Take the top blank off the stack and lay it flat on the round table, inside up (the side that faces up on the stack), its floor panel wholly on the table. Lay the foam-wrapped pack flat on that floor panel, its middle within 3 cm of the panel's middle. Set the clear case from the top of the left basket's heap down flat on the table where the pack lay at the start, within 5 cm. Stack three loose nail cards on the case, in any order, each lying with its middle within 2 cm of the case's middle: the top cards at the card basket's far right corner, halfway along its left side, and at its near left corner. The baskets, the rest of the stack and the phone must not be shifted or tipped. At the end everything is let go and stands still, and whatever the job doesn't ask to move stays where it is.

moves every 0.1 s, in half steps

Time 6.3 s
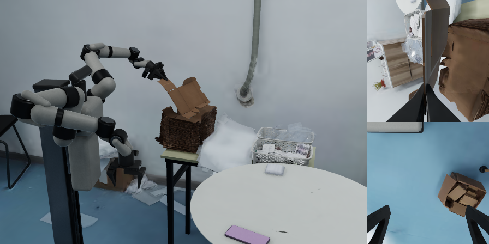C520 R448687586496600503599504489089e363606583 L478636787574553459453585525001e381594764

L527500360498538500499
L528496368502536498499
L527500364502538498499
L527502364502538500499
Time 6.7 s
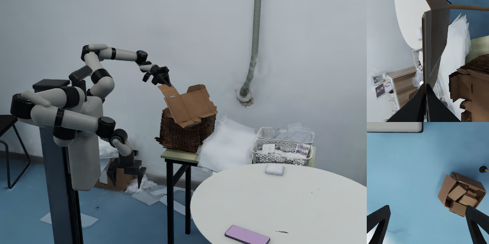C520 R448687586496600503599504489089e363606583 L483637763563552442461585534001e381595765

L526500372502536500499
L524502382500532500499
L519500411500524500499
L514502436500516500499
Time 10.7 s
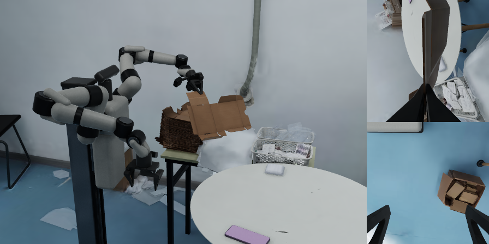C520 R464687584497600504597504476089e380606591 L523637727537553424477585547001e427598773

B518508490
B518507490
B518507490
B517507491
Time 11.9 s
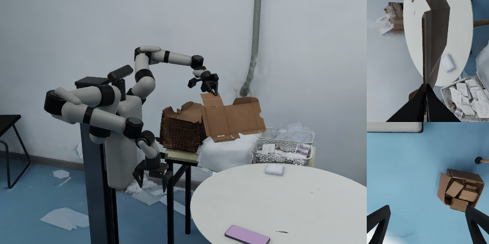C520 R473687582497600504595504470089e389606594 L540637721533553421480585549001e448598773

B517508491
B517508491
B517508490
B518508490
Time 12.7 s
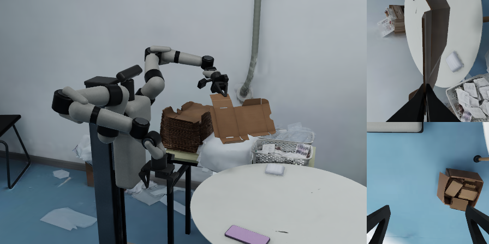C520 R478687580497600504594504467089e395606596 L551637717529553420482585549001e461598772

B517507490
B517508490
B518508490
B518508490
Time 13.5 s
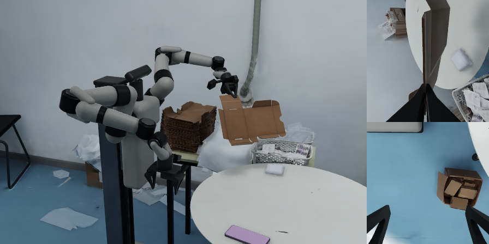C520 R484687578497600504593504463089e401606598 L562637712526553419484585550001e474598771

B517507491
B517507490
B518508490
B518508490
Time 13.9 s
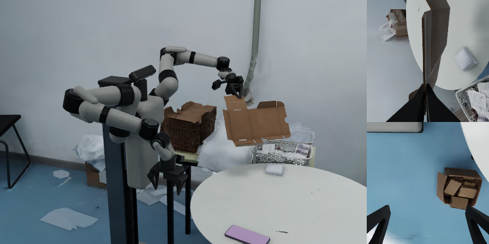C520 R486687577497600504592504461089e405606598 L568637709524553419485585550001e481598770

B518508491
B517508491
B517508491
B517508491
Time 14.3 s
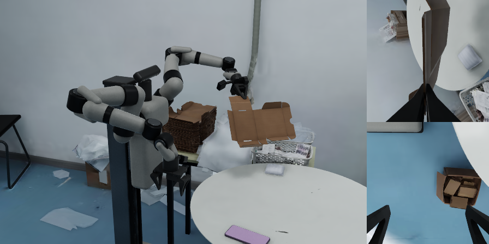C520 R489687576498600504591504459089e408606599 L573637706523553418486585551001e488598769

B517508490
B518507490
B518507490
B518507491
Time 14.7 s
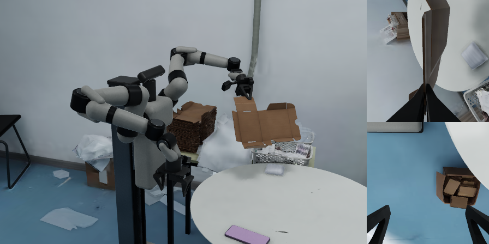C520 R492687575498600504590504457089e411606600 L579637703521553418487585551001e495598768

B517508491
B517508491
B517508491
B517508491
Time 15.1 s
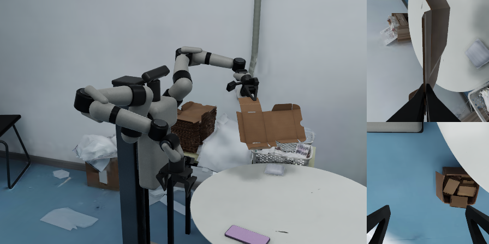C520 R495687574498600504589504455089e414606600 L584637700519553417488585551001e501598767

B517507491
B513506493
B508504496
hold
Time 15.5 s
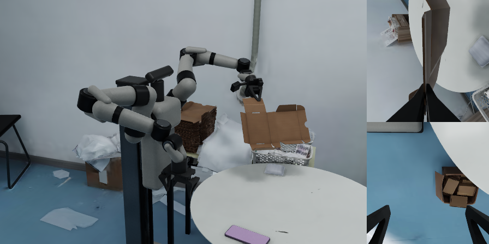C520 R497687573498600504589504454089e417606600 L588637698518553417489585551001e506598766

hold
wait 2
L494508480500506500499
L486516460500512500499
L469532421501524502499
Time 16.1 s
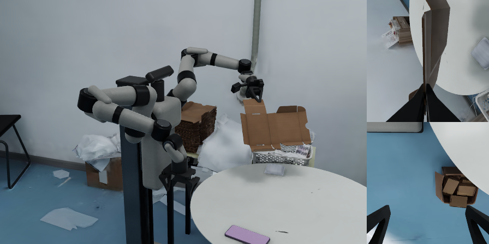C520 R497687573498600504589504454089e417606600 L587638694515552416491585552001e509600766

L456546392501534502499
L448556373501540502499
L446560368501542502499
L443558363499542503499
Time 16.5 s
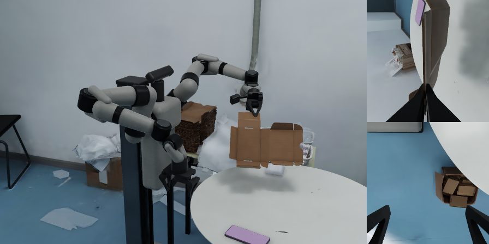C520 R497687573498600504589504454089e417606600 L580647673496553416502585553001e522608766

L443558363498542501499
L439558365498542501499
L439556365496542502499
L457564389496536502499
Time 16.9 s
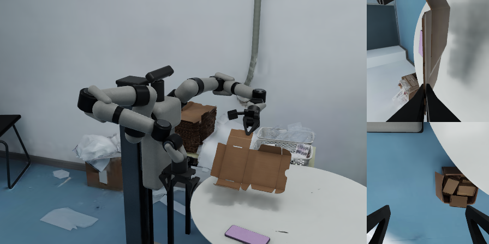C520 R497687573498600504589504454089e417606600 L567660644469553421519585550001e544633757

L476572413498528501499
L493584461501516502499
L503588496501506502499
L516594525504500500499
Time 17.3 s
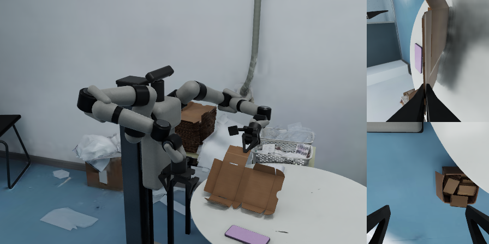C520 R496687573498600504588504453089e416606601 L565676637461554425525584548001e551650748

L524588532506498499499
L523582535510498497499
L521578534512498496499
L517572527514498492499
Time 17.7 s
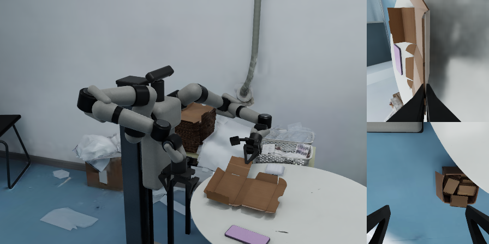C520 R496687573498600504588504454089e416606601 L568692643463561430527579554001e550656749

L518570525516498491499
L515566519520498491499
L514566517522498490499
L509558513520500491499
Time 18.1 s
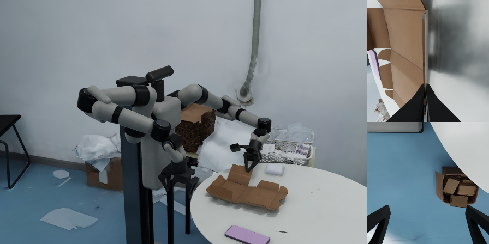C520 R496687573498600504588504454089e416606601 L570703647468571438533570563001e550658748

L508554511520500491499
L507536508513498495499
L506516503
L506506503
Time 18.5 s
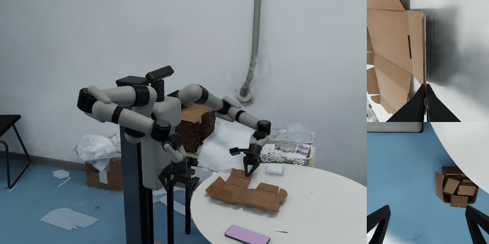C520 R496687573498600504588504454089e416606601 L570708647469576442534565567001e550659747

L506506503
L506506503
L506506503
L506506503
L504506503
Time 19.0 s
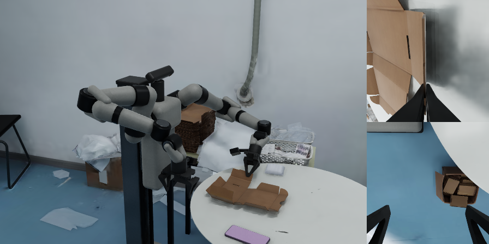C520 R496687573498600504588504454089e416606601 L571708648470576442534565568001e550659747

L501504502
hold
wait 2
L501500502500500500517
L501500502500500500517
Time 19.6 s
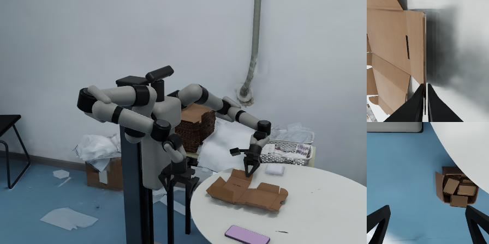C520 R496687573498600504588504454089e416606601 L571709648470576443534565568010e550659748

L506484511500500500517
L511466521500500500506
L523442538503496501511
L529430550504490500509
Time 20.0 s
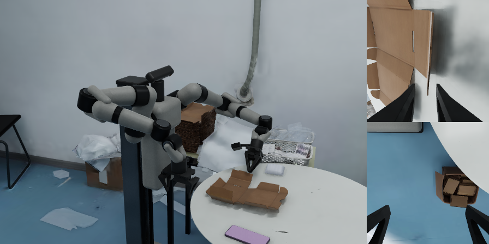C520 R496687573498600504588504454089e416606601 L574702652471576442532565570025e549653750

L542444548513470502514
L541466542522456506511
L529482532526448511515
L529484525528442510511
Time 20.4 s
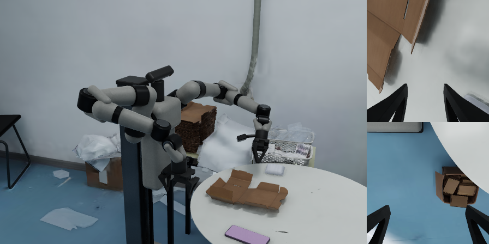C520 R496687573498600504588504454089e416606601 L585697661486584448500552585043e546640756

L529490525529438512515
L528490522527440513511
L527492520527440513515
L525492516529440512510
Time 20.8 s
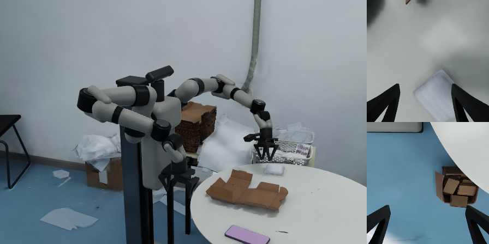C520 R496687573498600504588504454089e416606601 L595697669501594465454531583061e543633758

L522492515527440513515
L522490506525442512511
L518496504525442512515
L522498504525442512510
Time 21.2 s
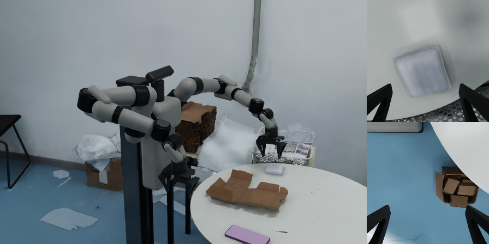C520 R496687573498600504588504454089e416606601 L601697674504599484422513561077e546633754

L525510505522448511512
L529522507520454507508
L512536498512474505506
L504542491505490504500
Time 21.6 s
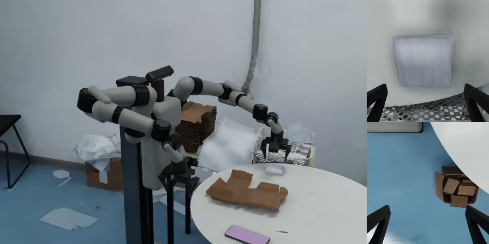C520 R496687573498600504588504454089e416606601 L607702676501600500406501533088e552638745

L500526496e505504488
L497516499e502496495
L501498493
L506490490
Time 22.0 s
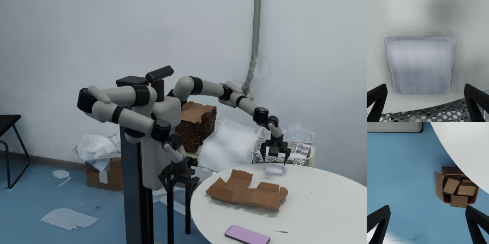C520 R496687573498600504588504454089e416606601 L606706677499600502405498532088e552639743

L502496492
L501498493
L502498495
L500498496
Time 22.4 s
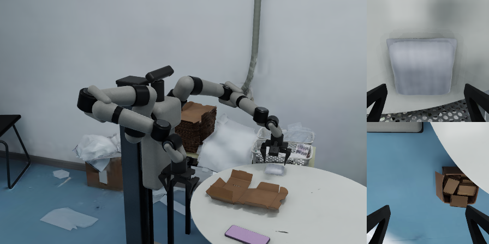C520 R496687573498600504588504454089e416606601 L606706676499600501405499532088e552639743

hold
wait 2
L502516495500498500500
L505534488
L504548491500498500500
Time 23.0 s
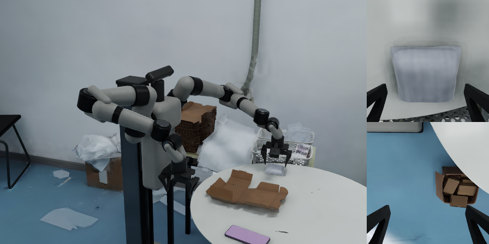C520 R496687573498600504588504454089e416606601 L607709674500600500405500532088e553640742

L500552500
L498536505
L501520506
L503510505502498499483
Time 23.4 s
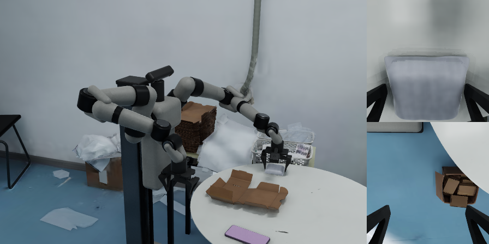C520 R496687573498600504588504454089e416606601 L607713674500600499405500531085e554643741

L503510505502498499483
L501508506502498499490
L501508506502498499493e501492497
L501506506502500499493e501492497
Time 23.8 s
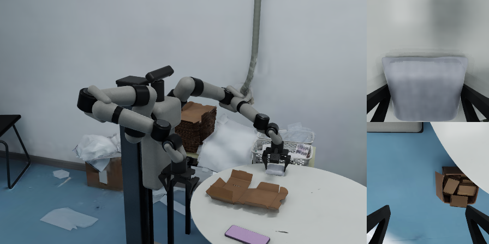C520 R496687573498600504588504454089e416606601 L607714674501600499405501531079e554643741

L499506507503500501493
L498506505
L500506504
L499506503
L499504503
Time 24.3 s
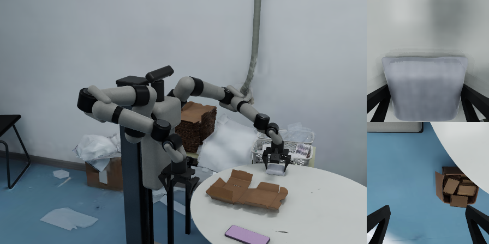C520 R496687573498600504588504454089e416606601 L608714674501600500405501531079e554643741

L497504504
L497504504
L498504501
L496504502
L499504503
L498504501
L498504501
L499504503
L498504501499500503514
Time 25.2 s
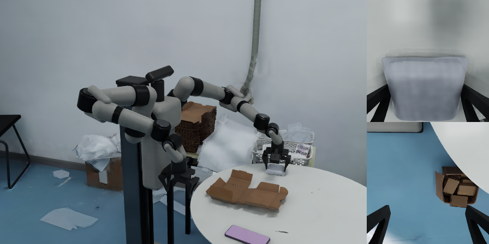C520 R496687573498600504588504454089e416606601 L608714674501600500405501531080e554643740

L498504501499500503512
L498502501500500500509
L497496495
L498494492
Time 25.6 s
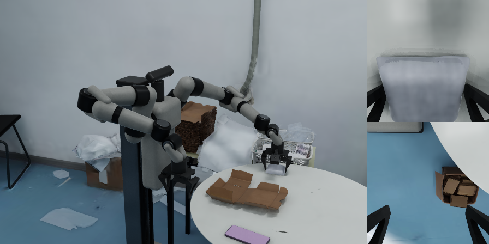C520 R496687573498600504588504454089e416606601 L608715675500600501405500530088e554643740

L498494492
L499498494
L500502496
L500502496500500500483
L501502497500500500483
L499502498500500500489
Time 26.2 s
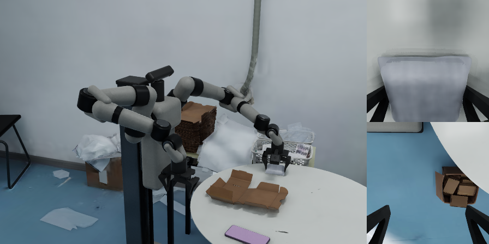C520 R496687573498600504588504454089e416606601 L608715675500600501405500530080e554643740

L499500498499500498492
L499500498499500498492
L499502498500500500492
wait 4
L499480498500500500504
L500458500
L490420490
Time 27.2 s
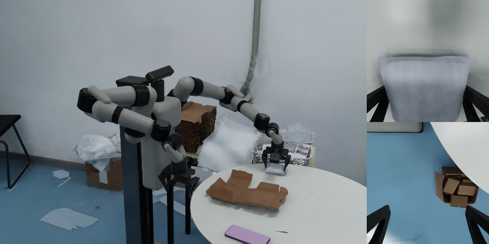C520 R496687573498600504588504454089e416606601 L607712674499600501405499530080e554641740

L482392480497504499500
L457408453499508498500
L432436437499508498500
L402468412500512500500
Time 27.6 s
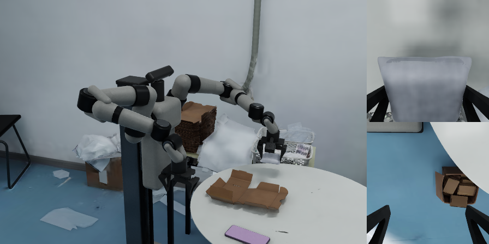C520 R496687573498600504589504454089e417606601 L597698666500600501405500532080e553634738

L390484396498514501500e513482443
L386488389497516499500e516484428
L391482390495516496500
L390482389496516497500
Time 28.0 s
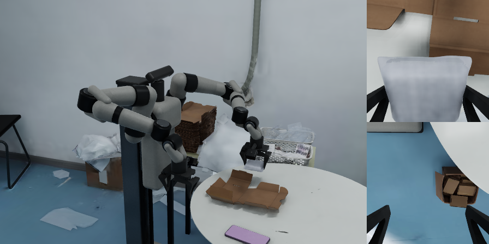C520 R497687573498600504589504454089e417606601 L576698647499600501408499539080e556633725

L385488392499514498500
L389492394498514496500
L397496397496514497500
L430520424498510496500
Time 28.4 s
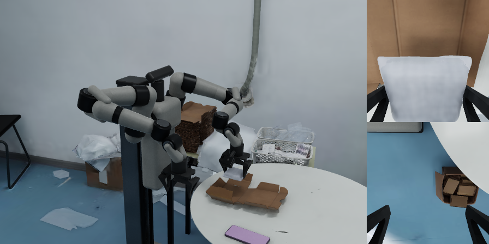C520 R497687573498600504589504454089e417606601 L552698627498600500412499548080e557636706

L461542448e492526438
L488564477
L500576496
L507564501
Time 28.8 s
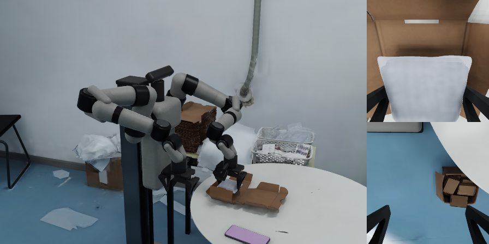C520 R496687573498600504588504454089e416606601 L548710623499600500412499548080e556644699

L509548500
L511520494
L512506496
L512500496
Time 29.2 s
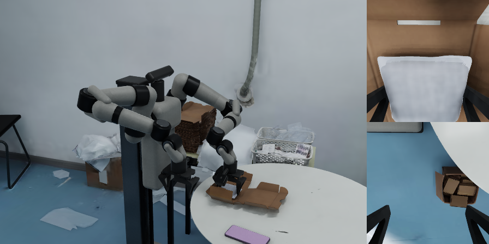C520 R496687573498600504588504454089e416606601 L548714623499600500412499548080e556648699

L512500496
L512500496
L512500498
L508498498
L506500499
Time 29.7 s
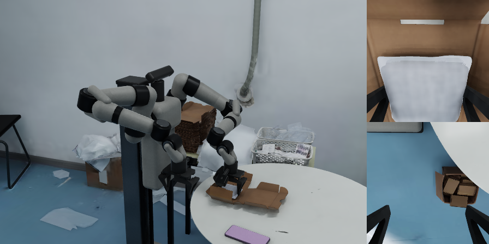C520 R496687573498600504588504454089e416606601 L549714623499600500412499548080e556648699

L506498499
L504498498
hold
hold
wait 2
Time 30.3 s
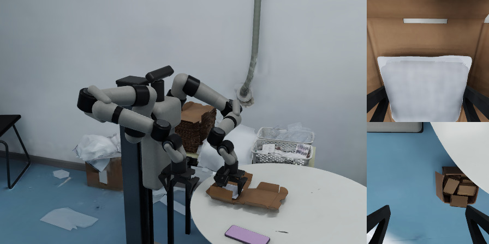C520 R496687573498600504588504454089e416606601 L549714623500600500412500548080e556647699

L500500500500502500514
L500500500500502500510
L501478502500500500508
L499458503
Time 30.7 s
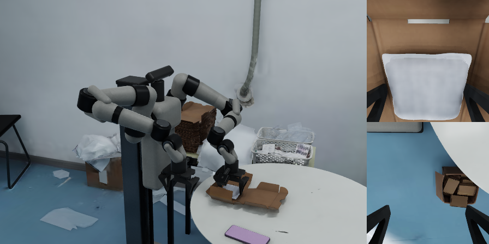C520 R496687573498600504588504454089e416606601 L550712622501600500412501548088e556645699

L497416506
L496384509
L514388534497500499500
L530410559499498498500
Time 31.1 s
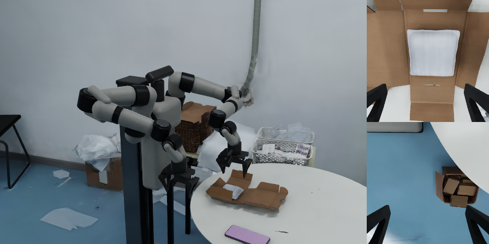C520 R496687573498600504588504454089e416606601 L554692626503600499412503547088e556631704

L553452599501494497500
L568474618500494496500
L576486629497492495500e477464639
L579488630497490495500e462464636
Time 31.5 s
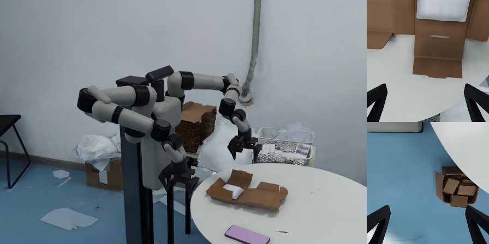C520 R496687573498600504588504454089e416606601 L569687648506600498409506542088e553623727

L579486630497490495500
L577484626498492492500
L576490627498492492500
L573492627497492495500
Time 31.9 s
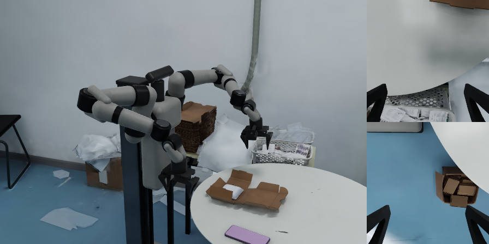C520 R496687573498600504588504454089e416606601 L586684673512599497408512536088e543618748

L575490626496492493500
L576494627497490495500
L583494633499486494500
L586492633499486494500
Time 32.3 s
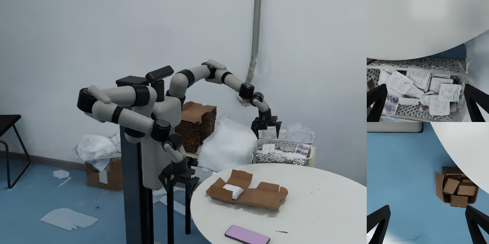C520 R496687573498600504588504454089e416606601 L603681697518598496407519532088e532614760

L581492629497488495500
L579494630497488495500
L581494629497488495500
L580494627497488495500
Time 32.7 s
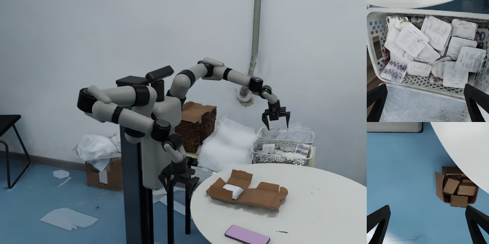C520 R496687573498600504588504454089e416606601 L620679722524597496406524525088e528613763

L578496624497490495500
L577496622497490495500
L570498610497490495500
L562500594497492495500
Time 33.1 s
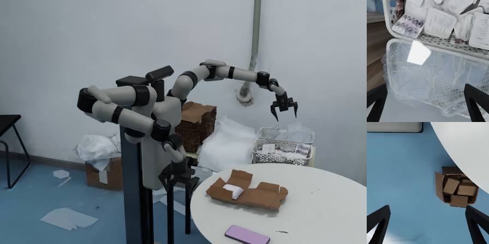C520 R496687573498600504588504454089e416606601 L634676745529596496406530517088e531615763

L549508567
L540508558497496499500
L517510527
L500512504e506514506
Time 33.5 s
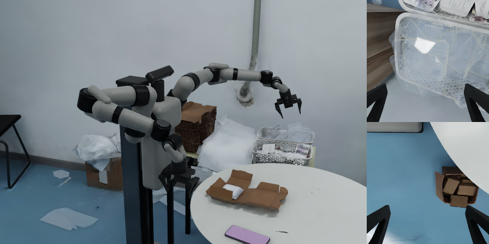C520 R496687573498600504589504454089e416606601 L644675757533594495407534514088e536619761

L496508493e501510506
L489514492503504505500
L489512492503504505500
L491510491
